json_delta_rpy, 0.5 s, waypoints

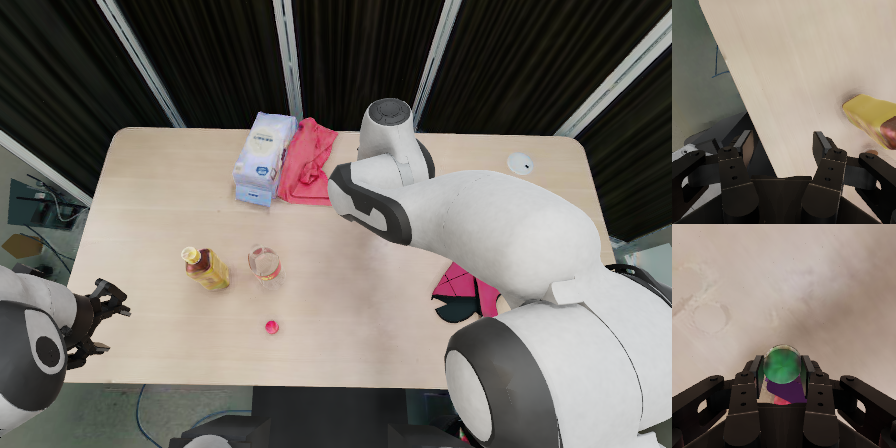R 608 -76 95, 0 -1 -100, -78 62 -1, 32. L 256 373 269, 1 0 -100, 94 -34 1, 53. Camera 206 2 902, 38 1 -93, 5 -100 1

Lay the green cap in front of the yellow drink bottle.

{"right": {"position": {"x": -1.5, "y": 1.7, "z": 1.0}, "rotation": {"roll": 0.3, "pitch": 0.3, "yaw": 0.0}, "grip": 0.01}, "left": {"position": {"x": -7.3, "y": 84.2, "z": 43.3}, "rotation": {"roll": -0.4, "pitch": 0.7, "yaw": -0.3}}}
